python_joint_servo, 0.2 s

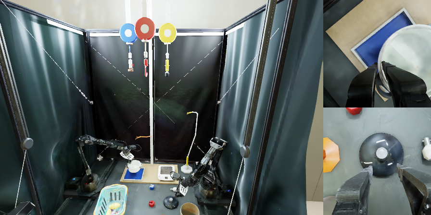R joints 39 -25 63 -50 38 92, -78 -221 94, 14 58 -80, 97 -25 -2, 39. L joints 35 -9 37 11 40 -29, 226 204 118, 32 -21 -93, -55 -84 0, 6. Camera -999 -168 1026, 96 6 -28, 6 -100 1
right.servo_j([0.685, -0.434, 1.106, -0.867, 0.662, 1.613])
right.gripper.move(0.039)
left.servo_j([0.608, -0.163, 0.650, 0.196, 0.700, -0.511])
left.gripper.move(0.006)

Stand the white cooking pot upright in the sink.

right.gripper.move(0.040)
left.servo_j([0.619, -0.141, 0.652, 0.200, 0.695, -0.513])
left.gripper.move(0.000)
